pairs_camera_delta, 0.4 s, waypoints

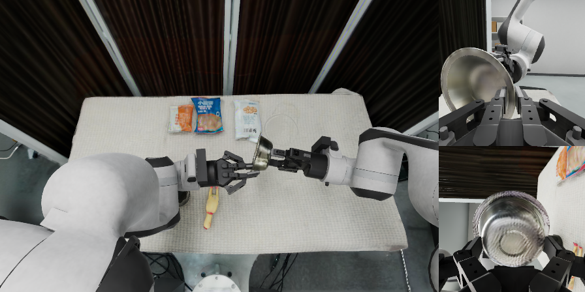R 152 34 731, -98 -18 8, 1 35 94, 83. L 96 71 710, 100 -7 4, 8 90 -42, 12. Camera 878, 1 -41 -91

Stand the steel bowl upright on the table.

R: position x=+0 y=+0 z=+1 rotation rx=-0.2 ry=-0.6 rz=-0.4 grip=+2 | L: position x=+2 y=+3 z=-2 rotation rx=+0.5 ry=+0.2 rz=+0.9 grip=-12
